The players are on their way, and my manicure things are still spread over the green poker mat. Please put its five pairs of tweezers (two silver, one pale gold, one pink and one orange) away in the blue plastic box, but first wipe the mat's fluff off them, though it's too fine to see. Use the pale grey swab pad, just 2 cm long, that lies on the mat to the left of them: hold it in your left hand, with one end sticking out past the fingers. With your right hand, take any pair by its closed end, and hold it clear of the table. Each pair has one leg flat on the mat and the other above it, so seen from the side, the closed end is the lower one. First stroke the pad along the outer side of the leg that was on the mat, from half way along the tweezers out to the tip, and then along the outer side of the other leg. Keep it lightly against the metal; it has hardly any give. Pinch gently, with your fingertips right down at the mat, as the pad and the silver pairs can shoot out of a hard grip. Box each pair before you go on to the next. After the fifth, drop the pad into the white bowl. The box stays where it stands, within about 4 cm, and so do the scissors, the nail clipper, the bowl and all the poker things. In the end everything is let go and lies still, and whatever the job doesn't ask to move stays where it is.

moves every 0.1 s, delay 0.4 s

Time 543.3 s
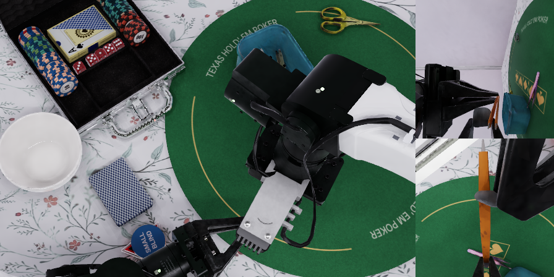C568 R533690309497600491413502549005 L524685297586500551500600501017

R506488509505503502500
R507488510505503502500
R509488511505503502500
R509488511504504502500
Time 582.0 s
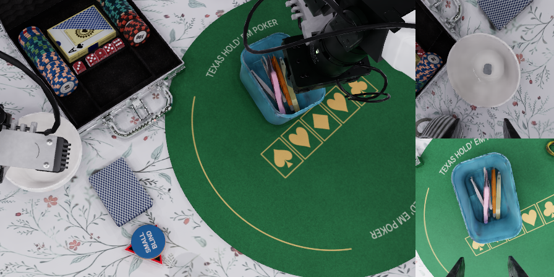C568 R543685348488597519596507527042 L444687320518594528489530405040

hold
hold
hold
hold
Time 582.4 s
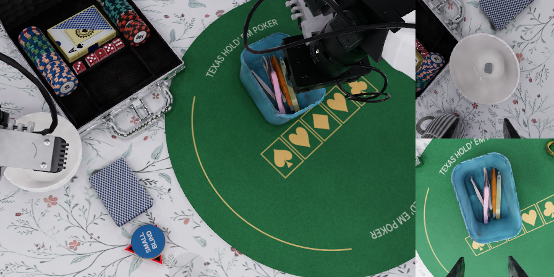C568 R543685348488597519596507527042 L443686320519594528489531405040

hold
hold
hold
hold
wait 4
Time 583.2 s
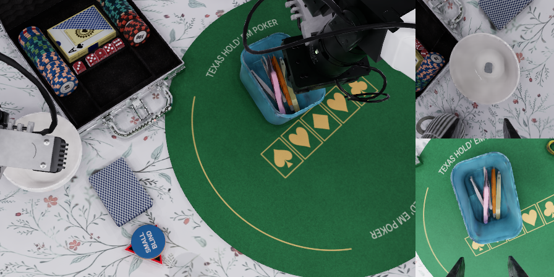C568 R543685348488597519596507527042 L443686320519594528489531405040

done
